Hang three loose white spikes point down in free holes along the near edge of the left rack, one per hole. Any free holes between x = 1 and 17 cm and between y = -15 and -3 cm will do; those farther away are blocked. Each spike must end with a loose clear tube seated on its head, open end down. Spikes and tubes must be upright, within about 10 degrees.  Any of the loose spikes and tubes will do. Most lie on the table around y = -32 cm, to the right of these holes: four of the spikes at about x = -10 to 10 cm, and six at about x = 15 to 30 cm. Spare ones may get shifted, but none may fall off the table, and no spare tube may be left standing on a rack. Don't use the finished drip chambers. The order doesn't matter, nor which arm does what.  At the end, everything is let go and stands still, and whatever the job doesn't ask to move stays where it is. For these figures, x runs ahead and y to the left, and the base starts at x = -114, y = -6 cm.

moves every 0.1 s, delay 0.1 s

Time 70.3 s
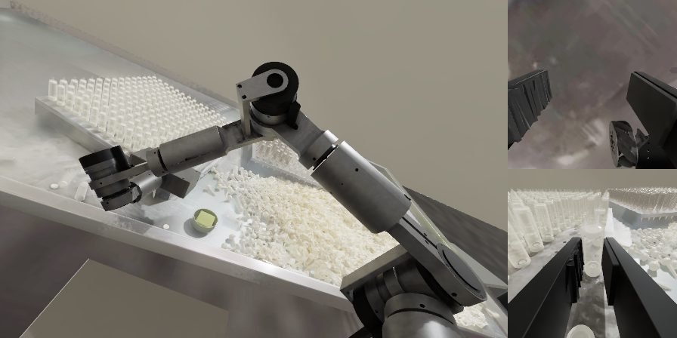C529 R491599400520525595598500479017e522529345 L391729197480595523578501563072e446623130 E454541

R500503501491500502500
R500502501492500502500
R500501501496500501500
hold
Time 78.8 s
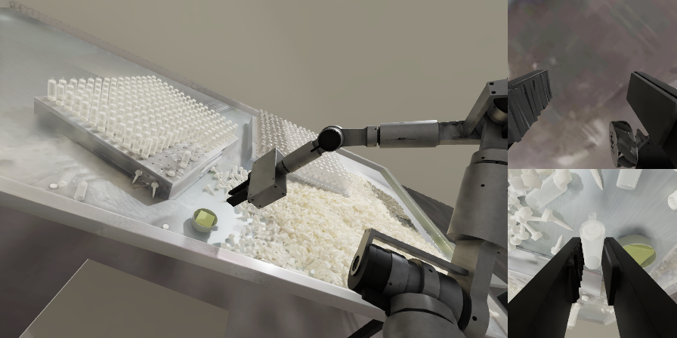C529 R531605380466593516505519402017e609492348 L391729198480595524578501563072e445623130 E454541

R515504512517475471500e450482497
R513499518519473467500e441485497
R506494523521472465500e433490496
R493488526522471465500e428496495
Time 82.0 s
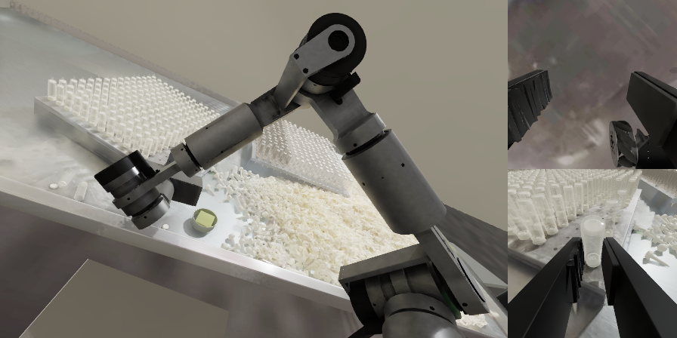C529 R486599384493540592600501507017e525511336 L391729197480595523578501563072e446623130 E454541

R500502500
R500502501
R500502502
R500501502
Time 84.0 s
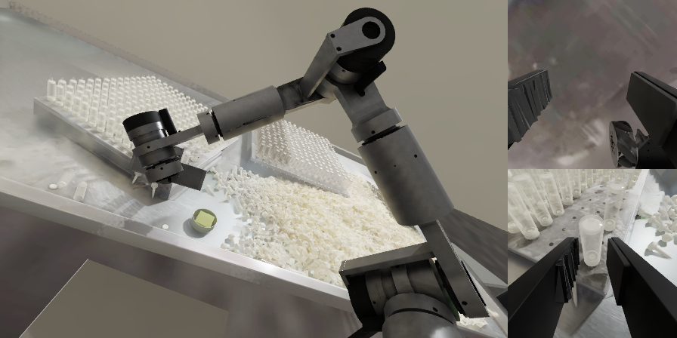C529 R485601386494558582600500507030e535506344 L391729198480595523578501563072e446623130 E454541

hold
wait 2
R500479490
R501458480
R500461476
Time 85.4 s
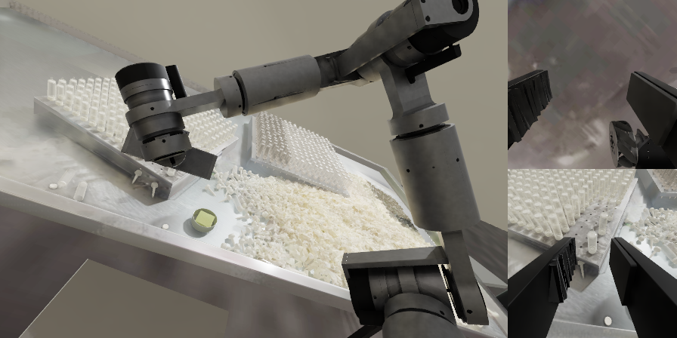C529 R487581371494558581600500507033e540495336 L391729197480595523578501563072e446623130 E454541

hold
hold
hold
hold
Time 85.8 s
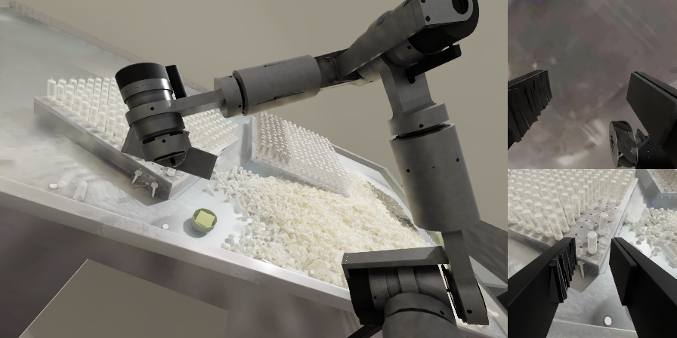C529 R487581371494558581600500507033e540495336 L391729197480595523578501563072e446623130 E454541

hold
hold
hold
hold
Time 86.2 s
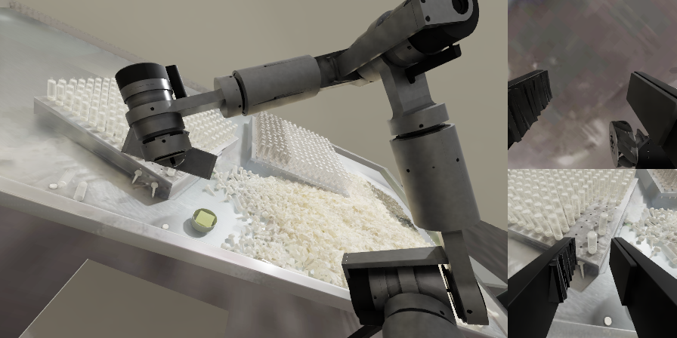C529 R487581371494558581600500507033e540495336 L391729197480595523578501563072e446623130 E454541

hold
hold
hold
hold
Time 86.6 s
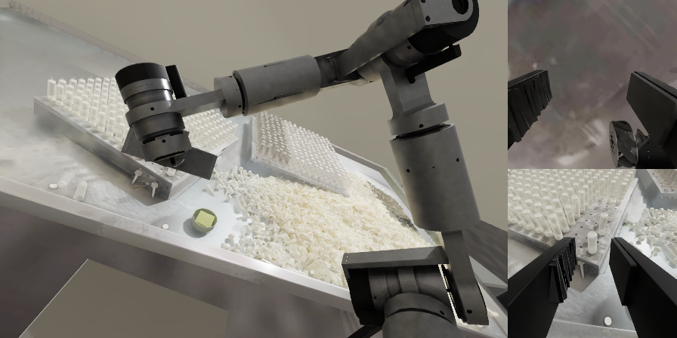C529 R487581371494558581600500507033e540495336 L391729197480595523578501563072e446623130 E454541

done
